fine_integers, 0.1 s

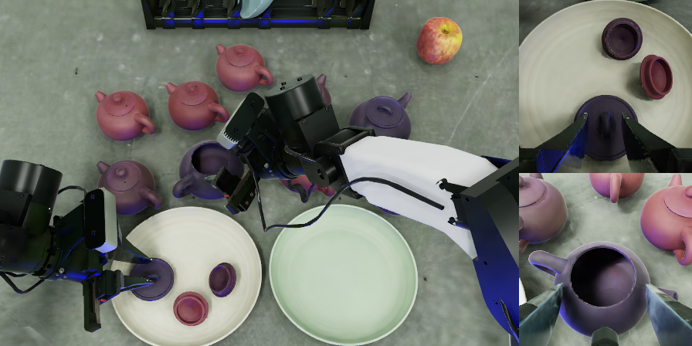R 414 45 51, 33 67 -67, 89 -45 0, 66. L 252 142 45, 13 -67 -73, -98 -18 0, 26. Camera -15 -3 724, 52 0 -85, 1 -100 1
41381,4466,5150,-21559,-13298,-9595,6624,25209,14213,4457,19637,-16414,7735,2599

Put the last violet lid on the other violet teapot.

41109,4114,4306,-21666,-13329,-9498,6624,25192,14096,3401,19832,-16399,7590,2646
